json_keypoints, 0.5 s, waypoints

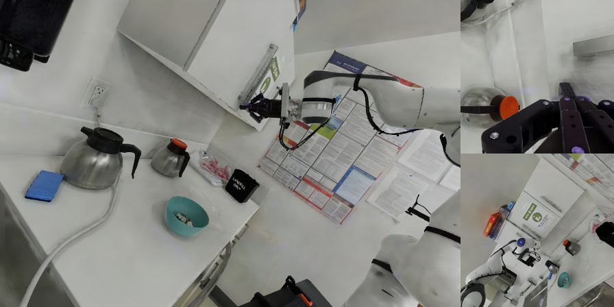R 665 154 501, 63 60 -49, 55 9 83, 0. Camera 54 670 431, 71 -69 -15, -53 -66 53
{"arm": {"points": [589.1, 81.2, 558.7, 659.5, 152.7, 492.2, 670.5, 154.6, 508.9]}}

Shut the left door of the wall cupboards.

{"arm": {"points": [613.1, 101.6, 554.9, 680.0, 176.8, 488.8, 690.8, 179.2, 505.5]}}
